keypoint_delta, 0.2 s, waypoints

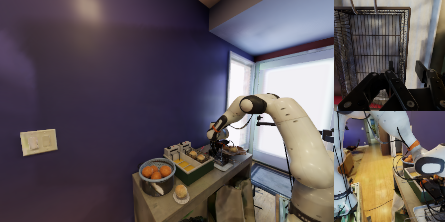R 446 572 991, 4 100 5, -83 6 -56, 43. Camera 637, 0 12 99, 100 1 0

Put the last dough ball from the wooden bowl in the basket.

R500502497535497522466503477
